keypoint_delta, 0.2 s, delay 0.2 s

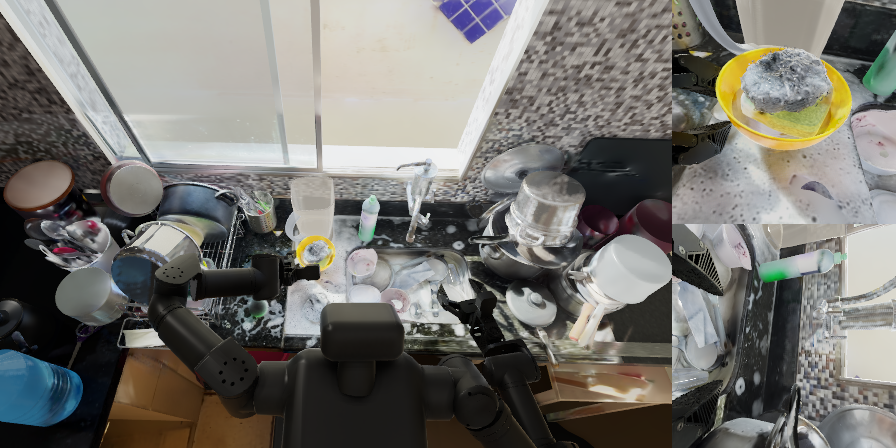R 410 1168 514, -18 35 92, 98 1 19, 95. L -122 1275 627, 17 76 63, 12 62 -77, 28. Camera 1413, 2 85 53, 100 -2 0

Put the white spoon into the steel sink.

R500500500504500501496500499 L501505492498485523497485510
